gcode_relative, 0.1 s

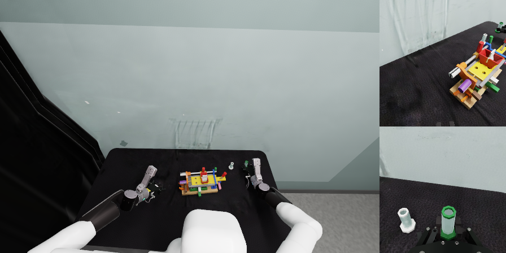R 672 -322 78, 93 17 -33, 19 -98 5, 20. L 432 235 177, 66 -42 -62, -54 -84 0, 13. Camera -79 65 1197, 70 2 -71, 5 -100 3

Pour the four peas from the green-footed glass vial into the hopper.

T1 G91 G1 X0.4 Y-1.1 Z-5.4 A0.8 B0.0 C-0.6 S0.0
T2 G91 G1 X0.0 Y0.0 Z0.0 A0.0 B0.0 C0.0 S13.0
